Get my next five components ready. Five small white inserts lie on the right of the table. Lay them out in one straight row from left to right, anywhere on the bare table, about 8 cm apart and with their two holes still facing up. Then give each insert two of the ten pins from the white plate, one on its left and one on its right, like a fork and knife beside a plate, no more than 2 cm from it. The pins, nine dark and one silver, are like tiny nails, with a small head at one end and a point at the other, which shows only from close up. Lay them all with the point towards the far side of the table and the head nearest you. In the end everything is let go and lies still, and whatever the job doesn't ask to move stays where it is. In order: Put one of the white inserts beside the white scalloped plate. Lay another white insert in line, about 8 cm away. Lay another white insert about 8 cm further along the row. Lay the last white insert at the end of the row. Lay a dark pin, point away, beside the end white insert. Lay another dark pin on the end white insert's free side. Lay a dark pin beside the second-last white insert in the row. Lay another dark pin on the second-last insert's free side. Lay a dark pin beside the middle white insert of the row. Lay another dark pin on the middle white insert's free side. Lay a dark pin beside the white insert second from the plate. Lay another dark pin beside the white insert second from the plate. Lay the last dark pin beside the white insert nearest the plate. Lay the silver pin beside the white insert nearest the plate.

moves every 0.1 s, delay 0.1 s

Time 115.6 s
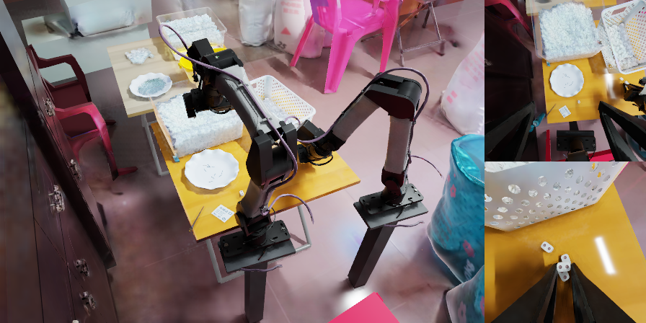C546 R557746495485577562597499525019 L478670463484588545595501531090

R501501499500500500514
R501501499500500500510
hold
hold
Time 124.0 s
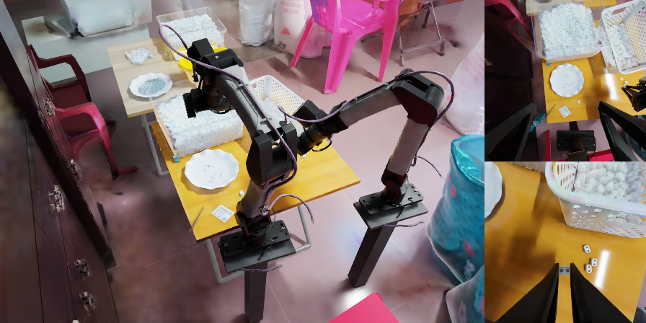C546 R544731485460584537568500573015 L478670463484588545595501531090

R475511465495471492500
R477513464495472491500
R477513464495472491500
R477513464496472491500
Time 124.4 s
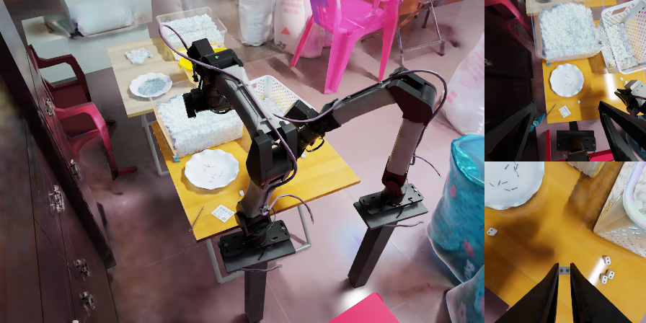C546 R535730477456587524546499589015 L478670463484588545595501531090

R479514465496472491500
R480516466496472491500
R483517467496472491500
R484517467497472491500
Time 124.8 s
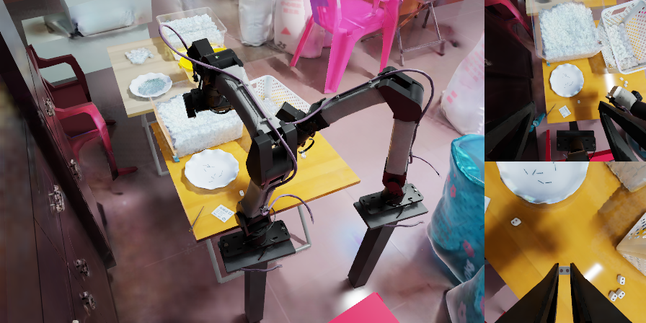C546 R527731470457589512522498598015 L478670463484588545595501531090

R486517468497471490500
R487518469497471490500
R490520472498471490500
R493522472498472490500
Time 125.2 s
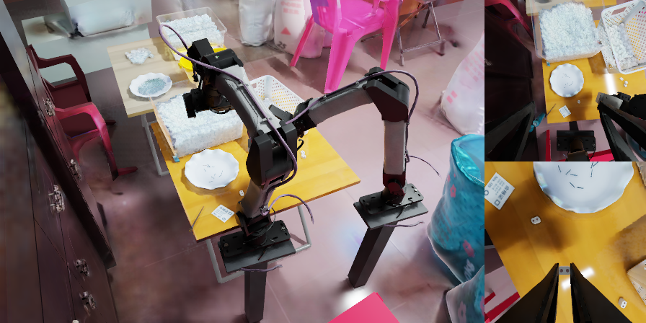C546 R520732464460592501496497600015 L478670463484588545595501531090

R498524475498471490500
R500526477498471490500
R503527482498479491500
R505527484497486493500
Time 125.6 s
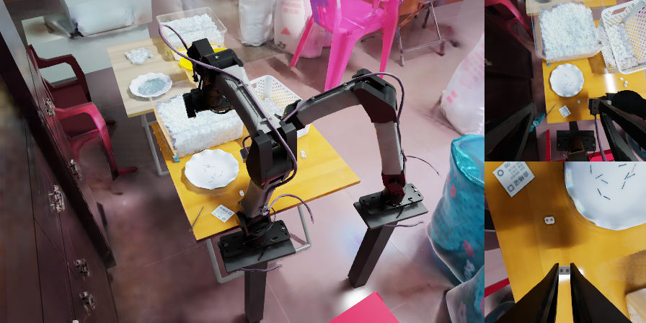C546 R516735460467594494471496596015 L478670463484588545595501531090

R507525485497492494500
R506523486497495496500
R505524487496496496500
R505525488496497496500
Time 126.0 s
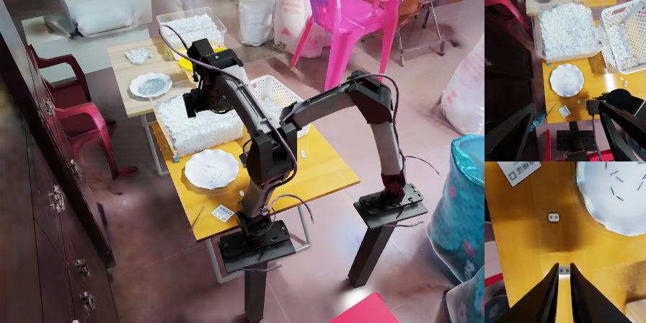C546 R516738460469595492465496593015 L478670463484588545595501531090

R507527487496497495500
R508527488496497496500
R508524487496497496500
R508522487496498496500
